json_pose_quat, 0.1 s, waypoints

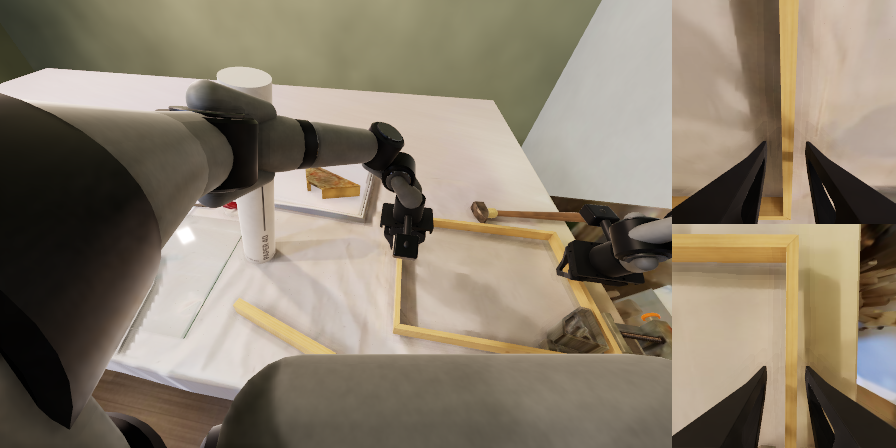R 380 -429 33, 37 -10 -92, -20 -98 3, 35. L 454 -93 28, -4 -3 -100, 21 98 -4, 35. Base. Camera 62 58 495, 70 -1 -71, 0 -100 1
{"right": {"position": [0.380, -0.429, 0.033], "rotation": [0.035, 0.976, -0.096, 0.194], "gripper": 0.035}, "left": {"position": [0.454, -0.093, 0.028], "rotation": [0.018, -0.108, -0.994, 0.018], "gripper": 0.035}, "base": [0.000, 0.000, 0.000]}

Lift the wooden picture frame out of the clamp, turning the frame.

{"right": {"rotation": [0.035, 0.975, -0.096, 0.195], "gripper": 0.000}, "left": {"gripper": 0.000}, "base": [0.000, 0.000, 0.001]}
